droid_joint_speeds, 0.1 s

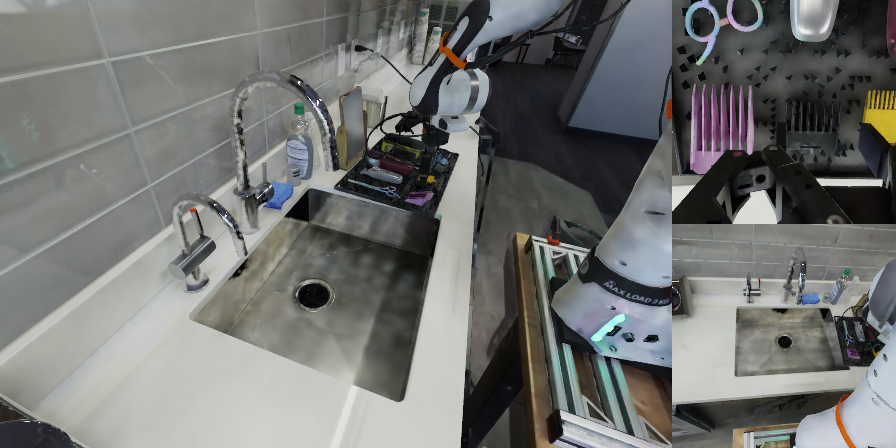R joints -13 22 -28 -132 21 150 126, 385 -354 221, -1 1 -100, -5 -100 -1, 57. Camera 337 568 688, 26 -75 -60, -93 -37 5

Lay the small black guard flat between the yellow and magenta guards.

[0.19, -0.65, -0.27, -0.26, -0.63, -0.26, 0.42, 0.36]
